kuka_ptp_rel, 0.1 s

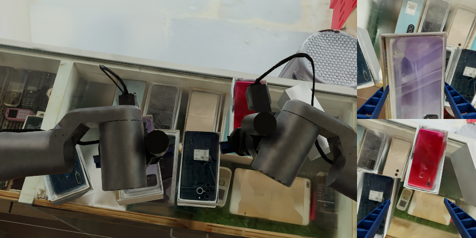R joints -84 -68 62 -111 -78 81 -38, 440 -166 121, 34 6 -94, 22 -98 1, 100. L joints -96 52 -67 -110 85 91 -3, 386 82 124, 26 6 -96, 22 -98 0, 93. Camera 143 -24 958, 37 2 -93, 7 -100 0

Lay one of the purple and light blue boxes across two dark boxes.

R: PTP_REL {A1 1.74, A2 -2.54, A3 -0.74, A4 3.76, A5 -2.67, A6 -2.49, A7 -9.22}
R: GRIP(100.5)
L: PTP_REL {A1 -1.32, A2 -3.79, A3 -0.16, A4 3.03, A5 -0.18, A6 -0.13, A7 2.22}
L: GRIP(75.5)
